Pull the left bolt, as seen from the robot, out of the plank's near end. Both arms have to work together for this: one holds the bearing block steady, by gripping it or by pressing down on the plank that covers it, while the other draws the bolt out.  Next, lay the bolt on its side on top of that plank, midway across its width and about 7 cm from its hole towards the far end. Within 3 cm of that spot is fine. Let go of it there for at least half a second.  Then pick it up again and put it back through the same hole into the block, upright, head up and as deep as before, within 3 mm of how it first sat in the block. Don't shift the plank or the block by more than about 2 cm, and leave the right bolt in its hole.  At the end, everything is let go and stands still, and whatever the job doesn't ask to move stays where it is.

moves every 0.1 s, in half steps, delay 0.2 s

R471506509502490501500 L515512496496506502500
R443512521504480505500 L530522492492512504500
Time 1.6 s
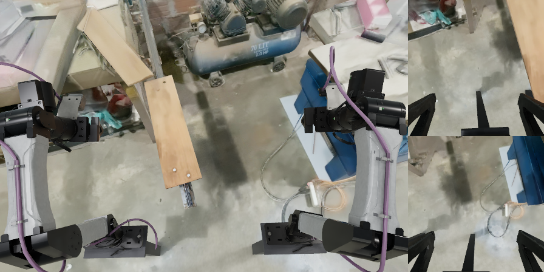C562 R582655342499587550600500502090 L406659340504590543600497498090

R422518531505472506500 L541532487491516506500
R415518533509470509500 L543532484490516507500
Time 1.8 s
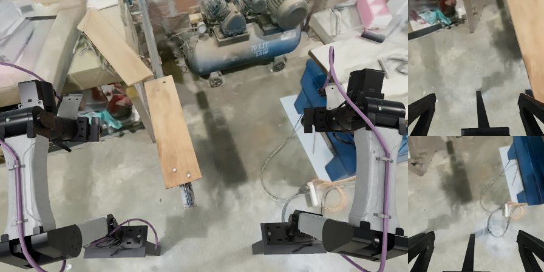C562 R579656343497587549600500506090 L408660339504591541600497496090

R413516536509470511500 L542530483491516509500
R412514538511470513500 L540526484491514509500
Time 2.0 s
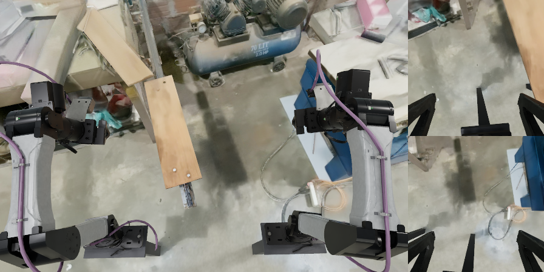C562 R574657344494587549599500513090 L411662339506592539600497491090

R409514539511468513488 L540528484491514509491
R407514537510468514488 L540528484490514507491
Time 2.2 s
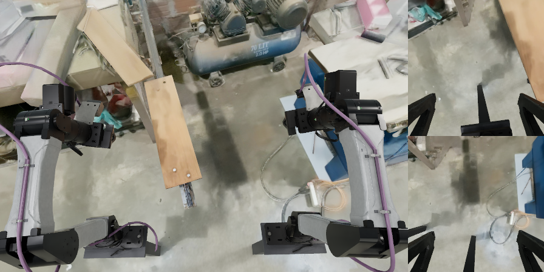C562 R568659346488586549598501521090 L415665338506593536599499485090

R411514535510468514493 L538526485490514507494
R410514534510468514491 L538524485490514507492
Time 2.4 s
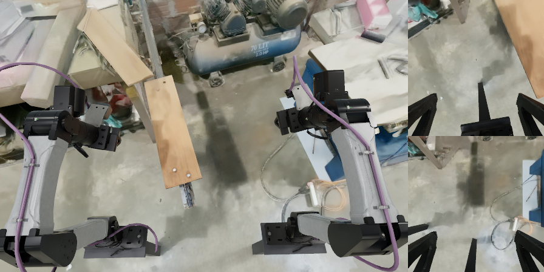C562 R559661349481585549595503532079 L420668336507595532598500479082

R406514532511466513491 L540528484489514509493
R408512530511466513495 L539530483487514508500
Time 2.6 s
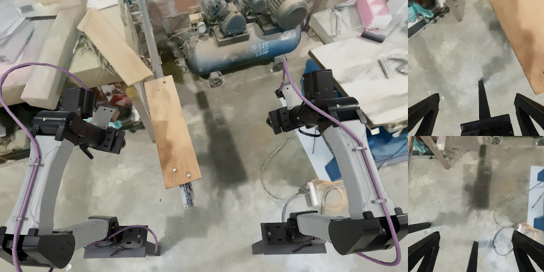C562 R554663351477584549593505537077 L423669336507595531597501475080

R406514529511464513491 L539532483486514510493
R406514529512462514491 L538532485486514510493
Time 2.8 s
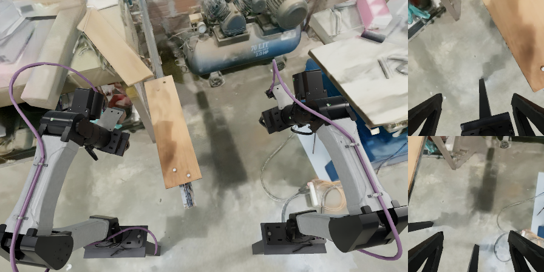C562 R546665353469583547588506546071 L428671334507596527595502468075

R411514525511464513495 L536530484486512510495
R408514523510462514491 L536532484485514511493
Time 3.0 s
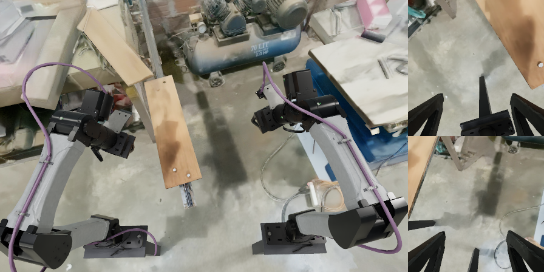C562 R541666354465582546585507552065 L430672334507596525594503465071

R405514523511460515491 L537532482485514511493
R413512519510462514495 L533528481485514511500
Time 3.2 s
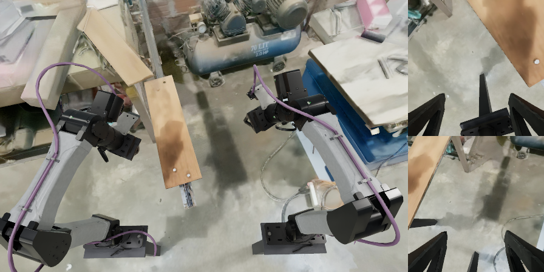C562 R535668356460580544580508559060 L434674333507597522592503460068

R410514517511460515491 L534528480483514510493
R406514515512458514491 L534530480482516512493
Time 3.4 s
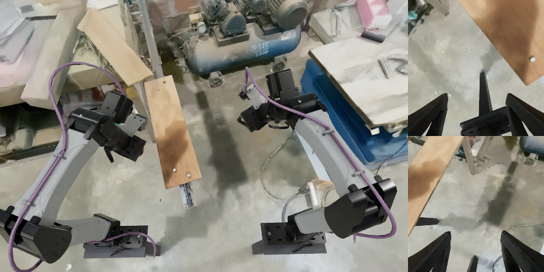C562 R527671358453578541573509568054 L439677332506598519589504454063

R415510513511462513495 L531526480485514511500
R410512513510458514491 L533524481485516511493
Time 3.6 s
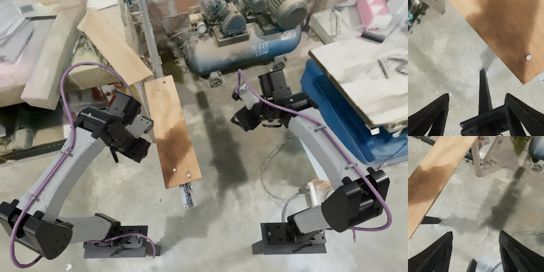C562 R523672359449577538568509572048 L441678332505599516587504451059

R408508513511456515491 L534520483485516511493
R419496514513462516495 L528516485487514511500
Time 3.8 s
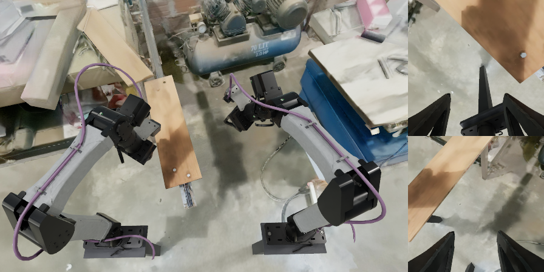C562 R516676360444576533560510580042 L446681330504599511584503445054

R413492512515458518491 L529516486487516511493
R409492511516456519491 L532514486487518511493
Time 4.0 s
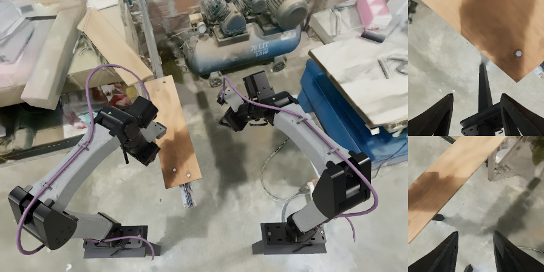C562 R512678361441575529554510584038 L448683330502600508581503442051

R421490511515462518495 L527510490489516509495
R417500507512458518491 L528516488486518510492
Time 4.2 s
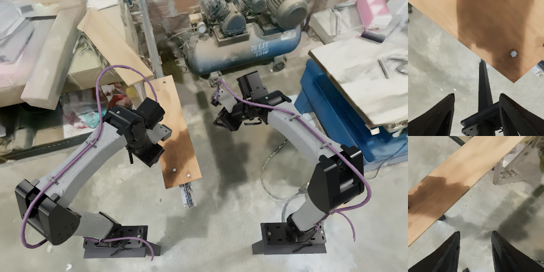C562 R506680361437573525546510588032 L451685329501600506579503439047

R413502505512452518491 L529518486485522511493
R403502505515446520486 L537522482481528513490
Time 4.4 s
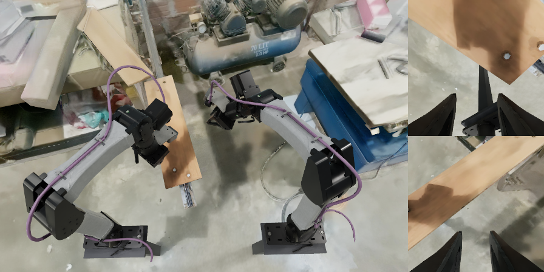C562 R500682362432571519536509593026 L454686329499600503576503435041

R401510498515442520491 L538526481479530512493
R408512491512440521490 L533528481478530514494
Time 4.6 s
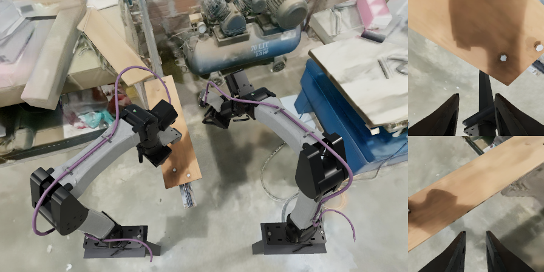C562 R495683364429569515528508596019 L457688328497600501573502432037

R414510490512440521494 L527528482478530514500
R423512485509442519491 L527542482483522510500
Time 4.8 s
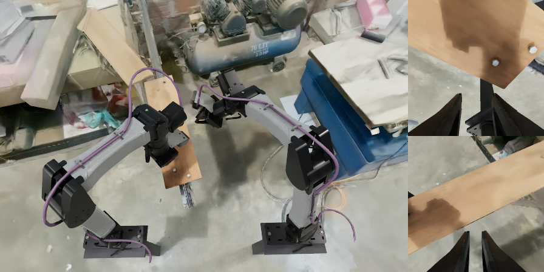C562 R488685365426567508515506599011 L461691328494600497568502426032

R436514477506446516495 L527552482488514506500
R452510474502454514500 L522548483492508504500
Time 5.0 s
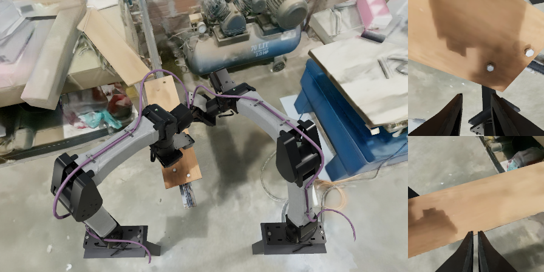C562 R482687366423564500502502600002 L463694328491599494562501422030

R460514470497468510500 L510536485492504504500
R465516470494478508500 L503520490493502503500
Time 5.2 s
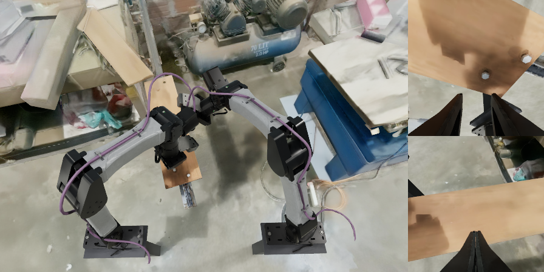C562 R477689366422562493490498599000 L466697327490599493560500420030

R464516472493484507500 L498510489493500503500
R465514477495488507500 L495508487492500504500
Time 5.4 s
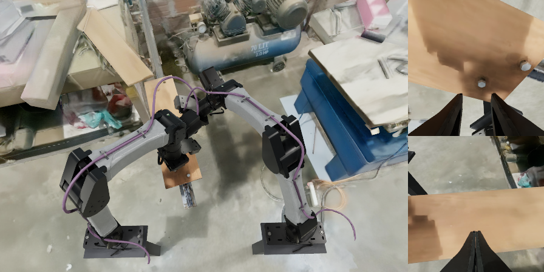C562 R474691365422561488482497598000 L467699327490599493558500419030

R468512482495490507500 L493508485492500504500
R472508488495492507500 L492508484491500506500
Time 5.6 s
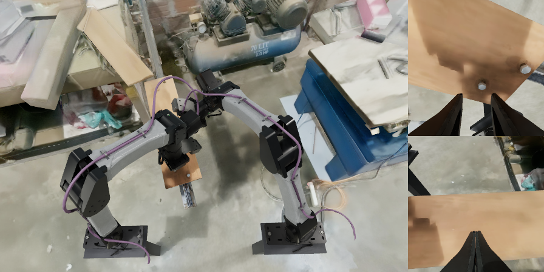C562 R472693363422561485480498598000 L468700328491599493558500419030

R474508492495494507500 L492508484491500506500
R474510492495494507500 L492508484491500506500
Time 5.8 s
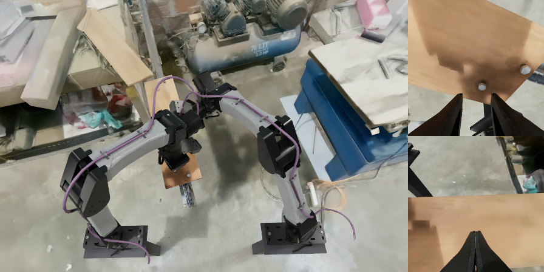C562 R471693363422561485479498598000 L468700328491599493558500419030

R473508490495494507500 L492508484491500506500
R474504492495494507500 L492508484491500506500
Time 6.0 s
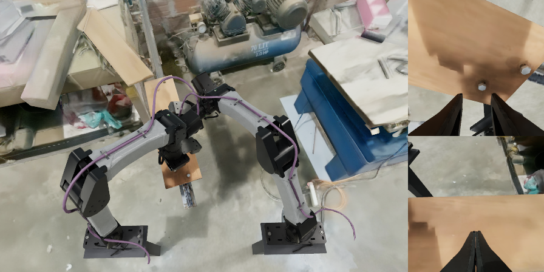C562 R469695363422561484478497598000 L468700328491599493558500419030

R479502492495496507500 L492506484491500506500
R485498494495496507500 L493504485492500504500
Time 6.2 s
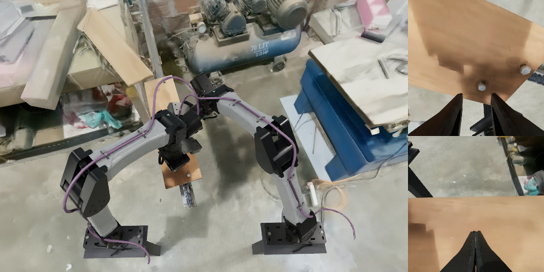C562 R469695363422560484478497597000 L468700328491599493558500419030

R487496494494496505500 L494502488
R489498492494496505500 L496500492
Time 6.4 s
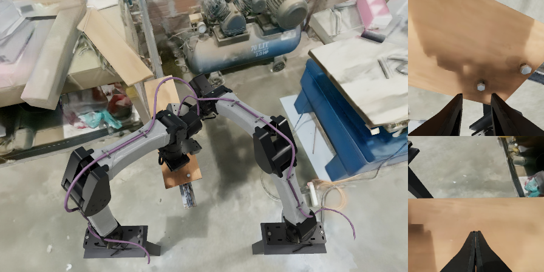C562 R468696363422560484477496597000 L467700327489599491559499419030

R489498492494496505500 L495500494
R489498492492496504500 L496500495
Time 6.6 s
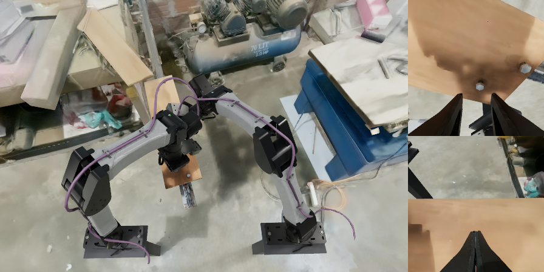C562 R468696363422560484477496597000 L467701327489599490559498419030

R490498493492496504500 L496500495
R489498492492496504500 L496500495
R491500489492496504500 L496500495
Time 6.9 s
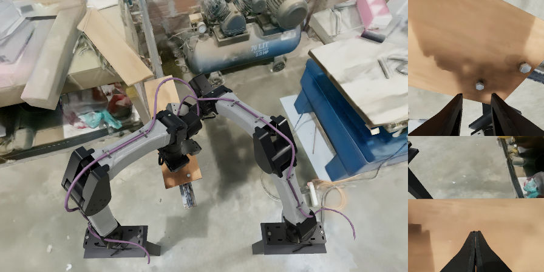C562 R467695363422560484477496597000 L467701326489599490559498419030

R491500489492496504500 L496498495
R493500490492496504500 L496500495
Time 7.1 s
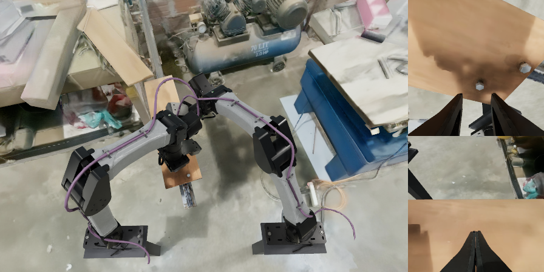C562 R467695363421560484477496597000 L467701326489599490559498419030

R493500490492496504500 L498500496
R491500489492496504500
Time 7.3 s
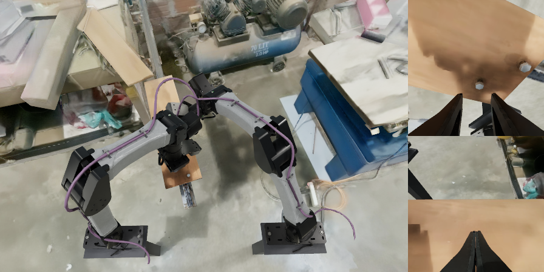C562 R467695363421560484477496597000 L467701326489599490559498419030

R491500489492496504500
R493500490492496504500
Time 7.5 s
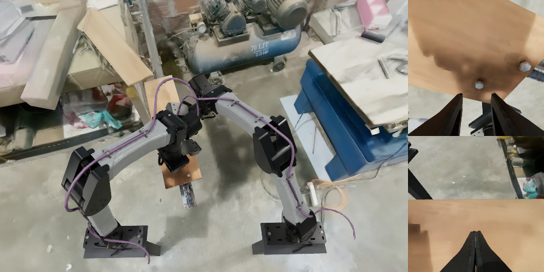C562 R467695363421560484477496597000 L467701326489599489559498419030

R491500489492496504500
R491500489492496504500
R491500489492496504500
R491500489492496504500
R491500489492496504500
R493500490492498504500
R495500494493498503500
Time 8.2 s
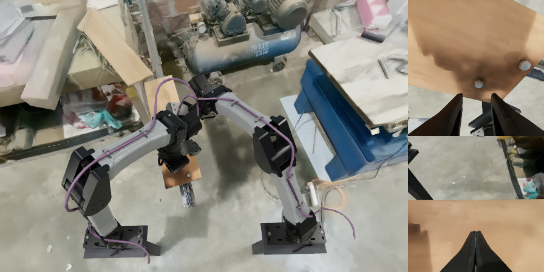C562 R467695363421559484477496597000 L467701326489599489559498419030

R496498495
hold
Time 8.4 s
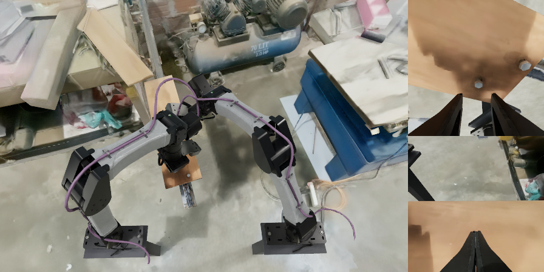C562 R467696362421559482476498597000 L467701326489599489559498419030

hold
hold
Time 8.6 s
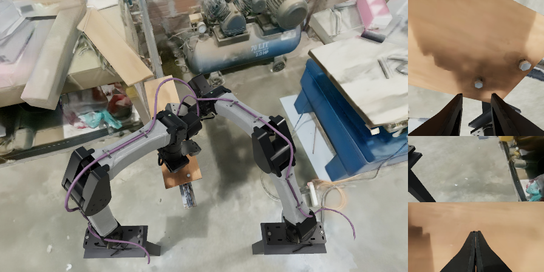C562 R466696362421558482476498597000 L467701326489599489559498419030

R499522502495498504500 L501510498499502502500
R499542504493496507500 L504518498
R501546506493496507500 L504518498
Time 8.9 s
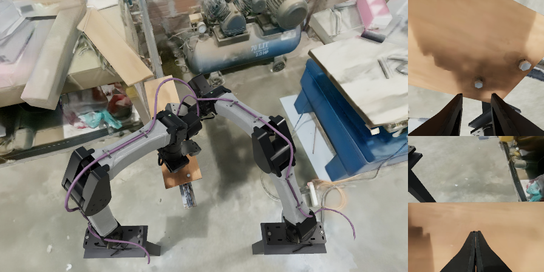C562 R466695362421558481476498597000 L467701326489599489558498419030

R505550503497498505500 L508520503
R506544502 L509518509
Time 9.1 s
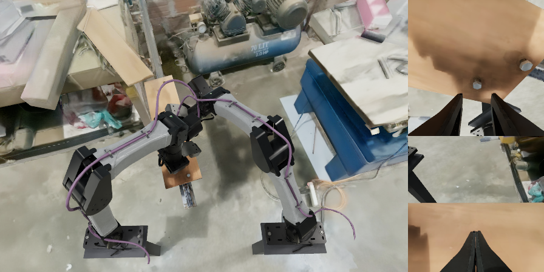C562 R465698362420556479475500597000 L466702325487598488558497419030

R507530505 L509514509
R507528507 L509512509
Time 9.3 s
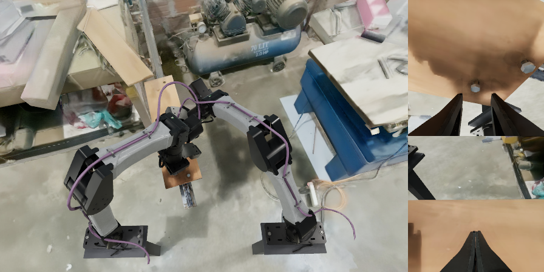C562 R465702361420555477474502597000 L466704324486598487558497418030

R507528507 L509508509
R509532504 L509508509
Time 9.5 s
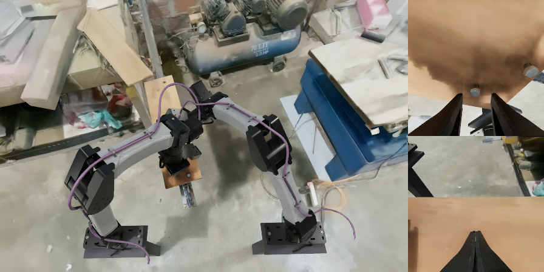C562 R465703361419555477474501596000 L466705324486598487558497418030

R511530505 L507508507
R511530505 L507506507
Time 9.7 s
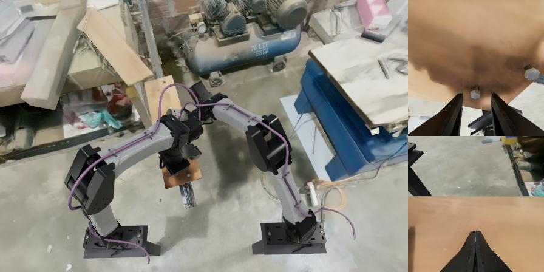C562 R465705361419554478474500596000 L467705324486598487558497418030

R511530505 L507504507
R511532505 L507504507
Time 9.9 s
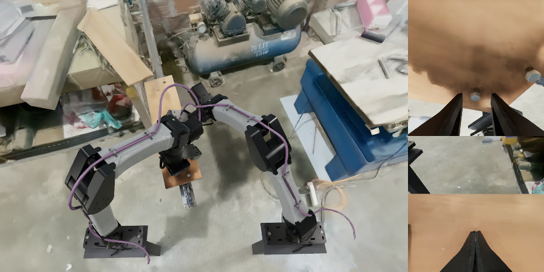C562 R465706361419554478474500596000 L467706324486598487558497418030

R512534504 L507504507
R512534504 L505504506
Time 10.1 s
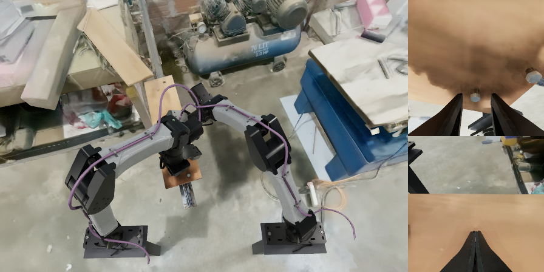C562 R465706362418553478473500596000 L467706325487598488558497418030

R515534503 L504502505
R515534503497502493500 L504502505
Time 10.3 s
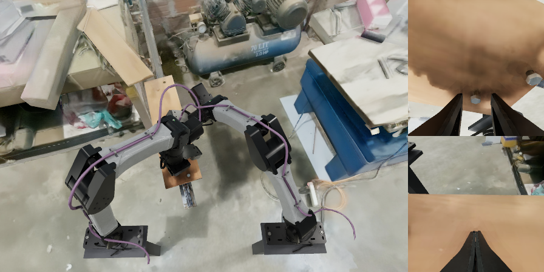C562 R464706362418552477473499596000 L467706325487598488558498418030

R515534503497502493500 L502500504
R515534503497502493500 L502500504
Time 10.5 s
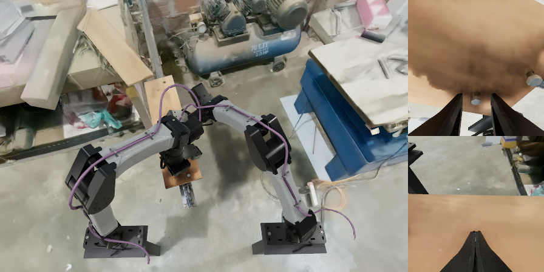C562 R464706362418552477473499596000 L467707325487598488558498418030

R515534503497502493500 L502500504
R515534503499502492500 L502500504
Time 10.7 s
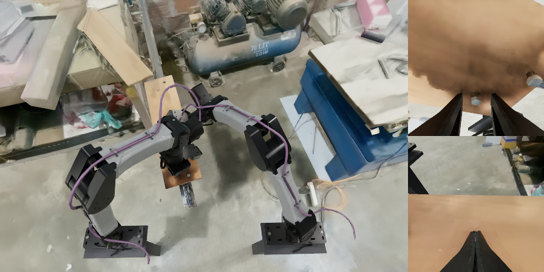C562 R464706362417552477473499596000 L467707325487598488558498418030

R515534503499502492500 L502500504
R515534503499502492500 L502500504
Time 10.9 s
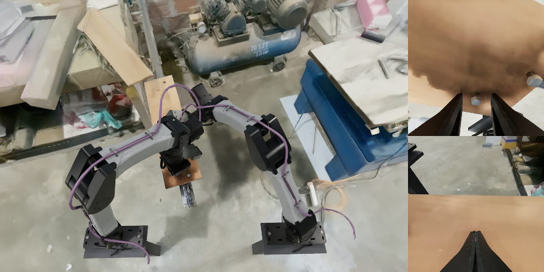C562 R464706362417551477473499596000 L467707325487598488558498418030

R515534503499502492500
R515534503499504492500
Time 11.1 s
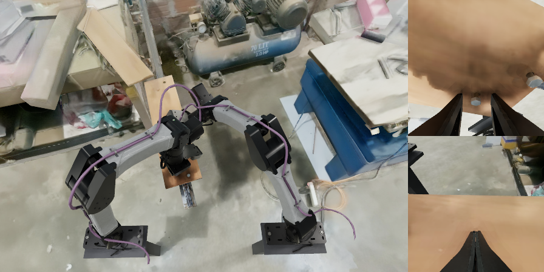C562 R464706362417551477473499596000 L467707325487599488558498418030

R515534503499504492500
R515534503499504492500
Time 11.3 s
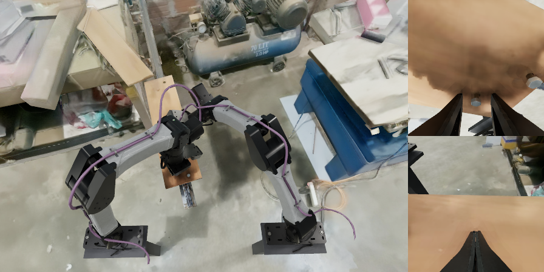C562 R464706362417551477473499596000 L468707325488599489558498418030

R515534503499502492500 L500500500499500502470
R515534503499502492500 L500500500499500502470
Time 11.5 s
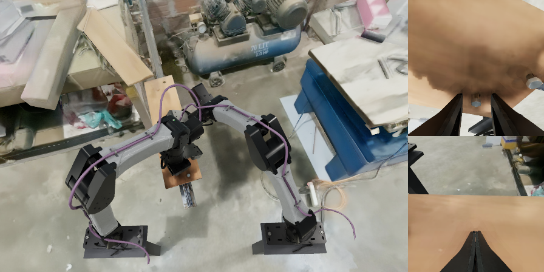C562 R464706362417551477473499596000 L468707325488599489558498418030

R513534502499504492500 L500498500499500502488
R515534503499504492500 L500498500499500502493
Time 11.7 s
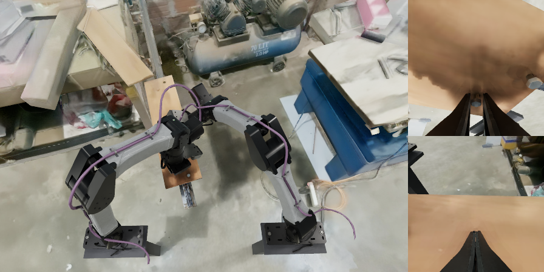C562 R464706362417551477472499596000 L468707325488599489558498418011

R515534503499504492500 L500498500499500502493
R515534503498504489500 L500498500499500502493
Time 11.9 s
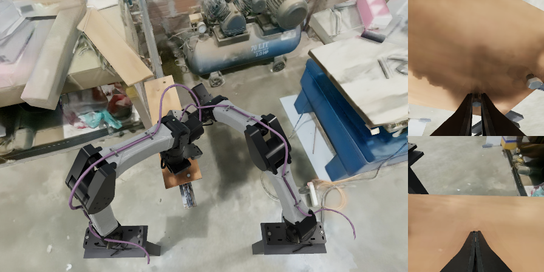C562 R464706362417551477472499596000 L468707325488599489558498418009

R515534503498504489500 L500490500
R515534503498504489500 L498482499
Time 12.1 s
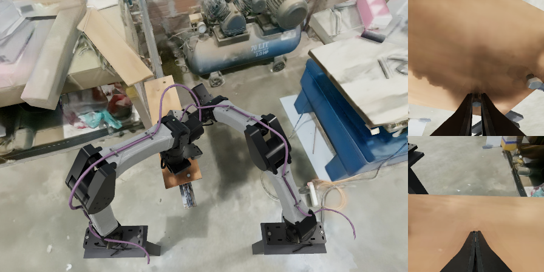C562 R464706362417550477472498596000 L468707325488599489558498418009

R515534503498504489500 L498470499
R513534502498504489500 L497458500
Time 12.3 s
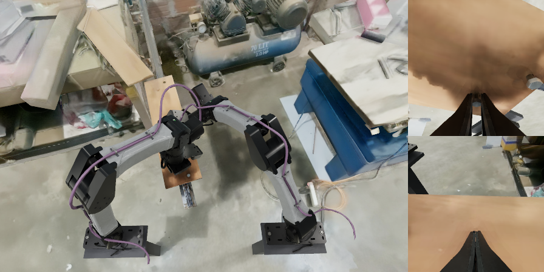C562 R464706362417550477472498596000 L468707325487598488558498418009

R515534503498504489500 L497444500506500492493
R513532502498504489500 L494436501512500484493
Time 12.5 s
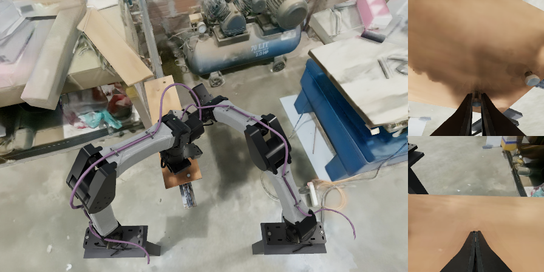C562 R464706362417550477472498596000 L468705325487598488558498418009

R513532502498504489500 L495434504521500471493
R515532503498504489500 L498432506528500461493
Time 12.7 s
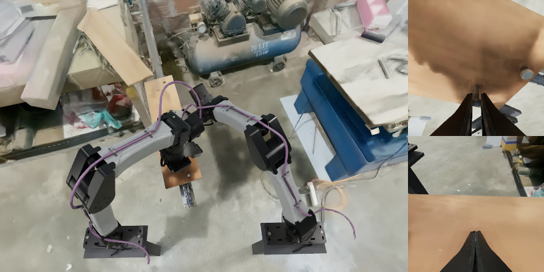C562 R464706362417550477472498596000 L468703325487598488558498418009

R513532502498504489500 L496448512531500456493
R513532502498504489500 L504462522533502453493
